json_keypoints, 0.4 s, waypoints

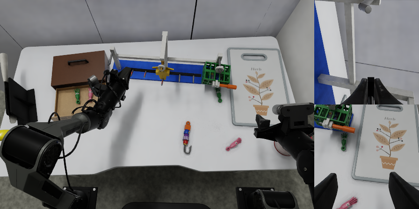R 224 -304 224, 74 5 -67, 7 -100 0, 59. L 429 135 162, 92 -36 -18, 20 3 98, 7. Camera 3 -5 844, 40 4 -92, 0 -100 -4
{"right": {"points": [135.0, -310.8, 304.0, 221.1, -265.1, 223.7, 226.8, -343.5, 223.7]}, "left": {"points": [319.1, 177.2, 182.6, 432.0, 134.9, 174.8, 426.6, 134.2, 148.2]}}

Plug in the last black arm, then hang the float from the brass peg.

{"right": {"points": [135.0, -310.7, 304.0, 221.0, -264.6, 223.7, 226.8, -344.0, 223.7]}, "left": {"points": [326.2, 175.4, 184.7, 439.4, 136.0, 173.4, 435.5, 135.4, 153.8]}}
